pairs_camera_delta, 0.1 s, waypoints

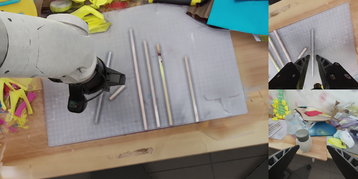R 508 52 648, -20 -61 77, 93 -37 -6, 82. L -76 -11 886, 14 22 96, -97 -14 17, 19. Camera 872, -14 -23 -96

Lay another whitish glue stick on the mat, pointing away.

L: position x=+2 y=+1 z=+5 rotation rx=-0.3 ry=+0.1 rz=-0.2 grip=+1
